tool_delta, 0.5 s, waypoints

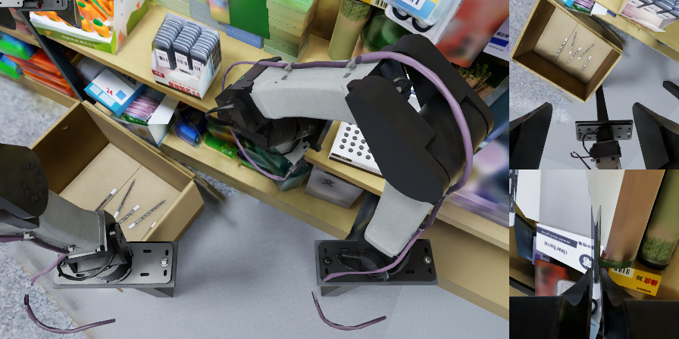R 166 560 387, 74 46 50, -63 19 75, 8. L -281 399 391, 2 89 46, 100 -2 0, 87. Camera 1154, 1 92 39, 100 -1 0

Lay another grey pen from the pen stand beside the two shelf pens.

R493462443500508513492 L500500500
